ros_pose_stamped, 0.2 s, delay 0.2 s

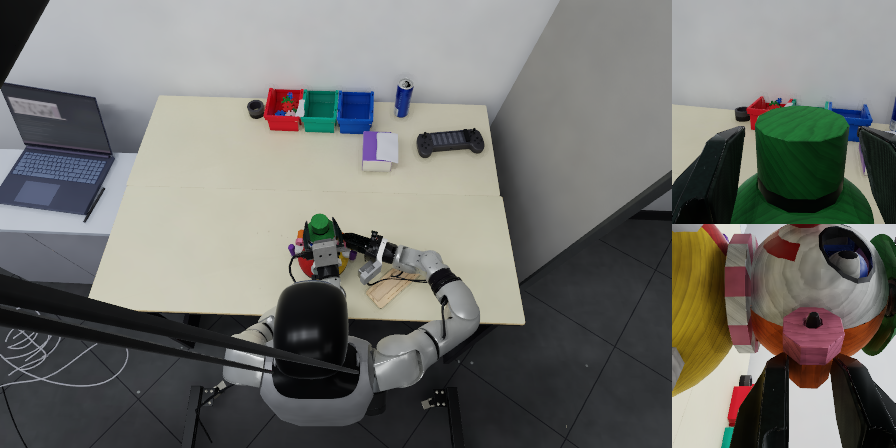R 312 -42 178, 32 95 -1, 0 1 100, 20. L 314 13 254, 97 18 15, 18 -98 0, 57. Camera -110 -47 1058, 47 3 -88, 2 -100 -2
right_pose: {position: {x: 0.3115, y: -0.0417, z: 0.1780}, orientation: {x: 0.117, y: 0.700, z: 0.695, w: 0.115}}
right_gripper: {position: 0.0197}
left_pose: {position: {x: 0.3137, y: 0.0132, z: 0.2540}, orientation: {x: -0.651, y: -0.060, z: -0.754, w: 0.070}}
left_gripper: {position: 0.0571}

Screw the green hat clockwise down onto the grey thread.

right_gripper: {position: 0.0000}
left_pose: {position: {x: 0.3137, y: 0.0146, z: 0.2538}, orientation: {x: -0.649, y: -0.064, z: -0.754, w: 0.073}}
left_gripper: {position: 0.0144}
